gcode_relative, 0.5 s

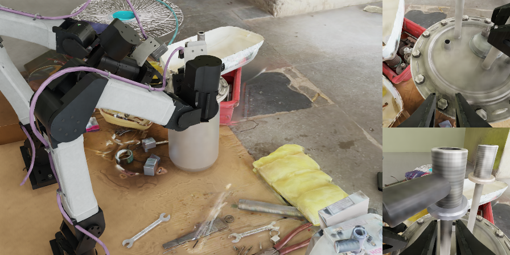R 358 29 298, 27 96 -5, 96 -27 4, 17. L 301 75 257, 83 8 -55, 8 -100 -3, 19. Camera -86 -905 859, 35 74 -58, 90 -44 0

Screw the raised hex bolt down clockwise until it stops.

T1 G91 G1 X0.4 Y-0.8 Z0.0 A0.0 B0.0 C0.0 S0.0
T2 G91 G1 X1.3 Y-3.6 Z-12.6 A0.0 B0.1 C1.1 S19.3
